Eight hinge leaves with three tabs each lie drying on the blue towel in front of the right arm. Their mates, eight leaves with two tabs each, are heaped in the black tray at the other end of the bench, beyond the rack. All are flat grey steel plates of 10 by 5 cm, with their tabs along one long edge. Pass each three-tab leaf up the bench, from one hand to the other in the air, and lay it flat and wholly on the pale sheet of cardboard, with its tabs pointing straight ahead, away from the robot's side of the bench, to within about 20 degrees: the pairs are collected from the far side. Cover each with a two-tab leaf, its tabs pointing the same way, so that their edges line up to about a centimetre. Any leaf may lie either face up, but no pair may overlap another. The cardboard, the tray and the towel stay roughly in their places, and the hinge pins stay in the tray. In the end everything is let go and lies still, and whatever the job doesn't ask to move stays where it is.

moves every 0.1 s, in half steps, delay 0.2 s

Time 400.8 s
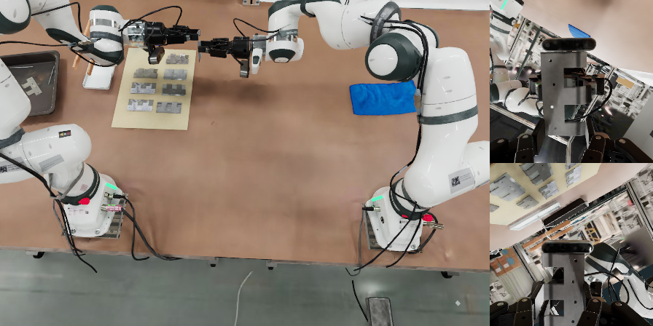C568 R463714445400500503498452412051e601645378 L466706451600500498502548588051e366618378

R500498500500500500514
R500498500500500500512
R500498500500500500512
R502502502500500500505
R504508504 L500498506
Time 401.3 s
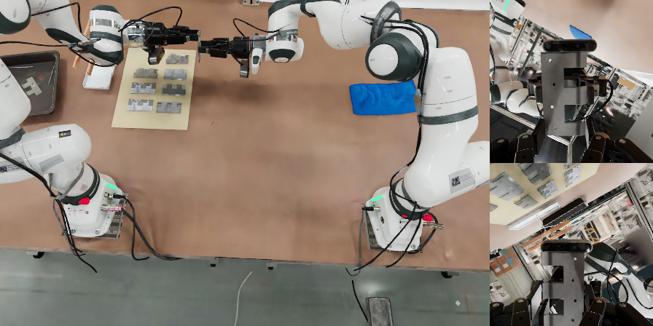C568 R463713445400500502498452412063e601644378 L466706450600500497503548588051e366618378

R504512504 L500496506
R504514504 L500496506
R504512504 L500496506
R504512506 L500496506
R504510506 L500496506
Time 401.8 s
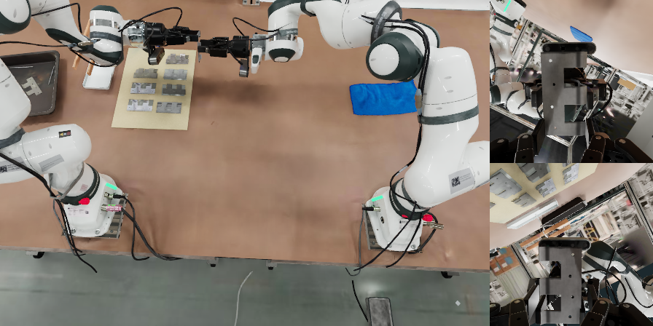C568 R463713445400500502498452412062e601644378 L466706450600500497503548588051e366618378

R504508508 L500496506
R514508507 L480496507
R522508507 L460498506500498502490
R536508504500500498500 L438502509505498518490
R544504502500500496500 L426510505511500532490
